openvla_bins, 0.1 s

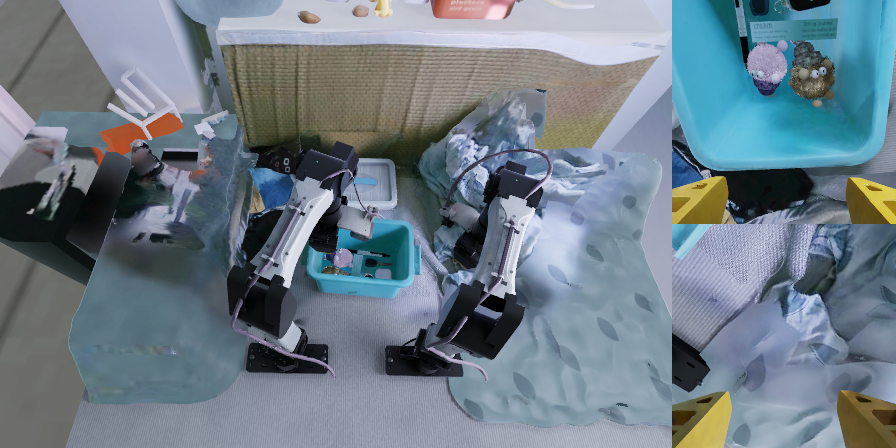R 312 63 862, 1 50 86, 72 -60 35, 54. L -15 20 866, 3 46 89, -19 87 -45, 59. Camera 994, 0 -51 -86

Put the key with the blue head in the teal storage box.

done
